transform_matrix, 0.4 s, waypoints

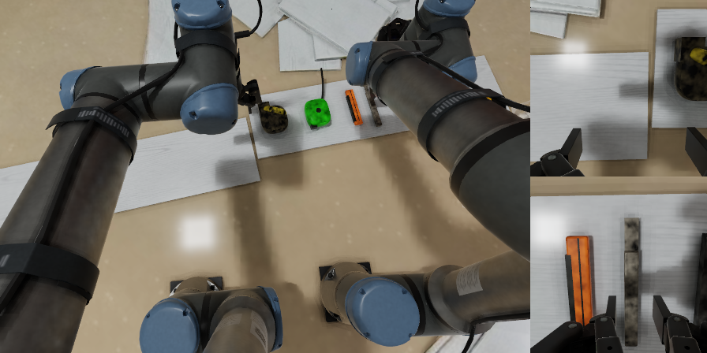R 534 -365 72, 0 0 -100, 10 -100 0, 33. L 457 62 172, 0 0 -100, 11 -99 0, 87. Camera 146 8 761, 24 -2 -97, -10 -100 0
right matrix: 0.995 0.098 -0.002 0.534 0.098 -0.995 0.001 -0.365 -0.002 -0.001 -1.000 0.072; gripper: 0.033
left matrix: 0.993 0.114 0.003 0.457 0.114 -0.993 -0.003 0.062 0.003 0.003 -1.000 0.172; gripper: 0.087

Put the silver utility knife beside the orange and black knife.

right matrix: 0.995 0.098 0.000 0.535 0.098 -0.995 0.001 -0.365 0.001 -0.001 -1.000 0.138
left matrix: 0.993 0.114 0.004 0.457 0.114 -0.993 -0.002 0.062 0.003 0.003 -1.000 0.172; gripper: 0.088
